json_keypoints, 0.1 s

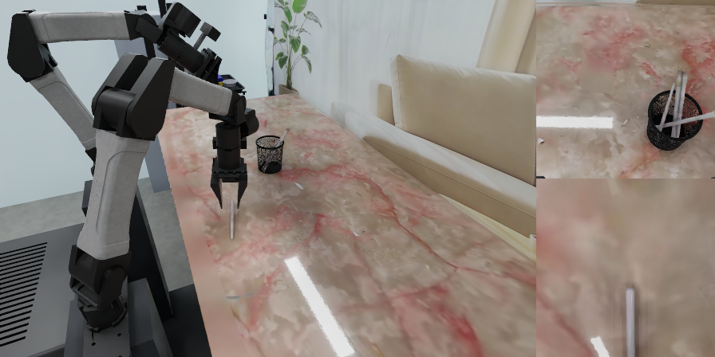R 290 -38 42, -5 -3 -100, 95 -32 -4, 38. L 340 219 232, 76 0 -65, -1 -100 -1, 31. Camera 142 -631 530, 32 76 -56, 92 -39 0
{"right": {"points": [296.1, -34.4, 161.5, 262.7, -28.4, 42.8, 317.5, -46.9, 40.6]}, "left": {"points": [249.1, 219.4, 310.2, 339.9, 193.6, 231.9, 340.3, 244.6, 232.2]}}

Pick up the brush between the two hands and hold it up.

{"right": {"points": [297.2, -33.6, 170.5, 268.4, -24.7, 50.8, 323.1, -43.0, 50.2]}, "left": {"points": [249.0, 219.4, 310.4, 339.9, 193.7, 232.0, 340.2, 244.6, 232.3]}}
